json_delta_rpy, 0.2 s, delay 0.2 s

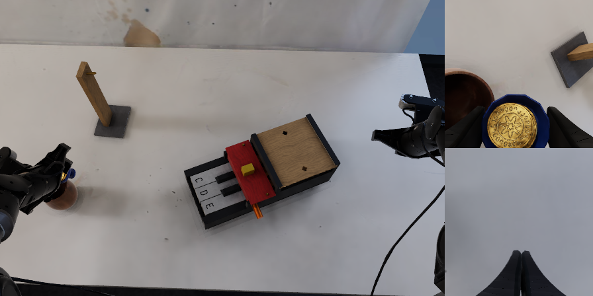R 388 -388 132, 28 -8 -96, -23 -97 2, 0. L 312 385 120, 57 3 -82, 71 -53 47, 50. Camera -7 6 875, 46 2 -89, 3 -100 0

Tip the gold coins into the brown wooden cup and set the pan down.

{"left": {"position": {"x": -0.8, "y": 1.5, "z": -1.4}, "rotation": {"roll": -5.2, "pitch": -0.1, "yaw": 5.2}, "grip": 0.45}}
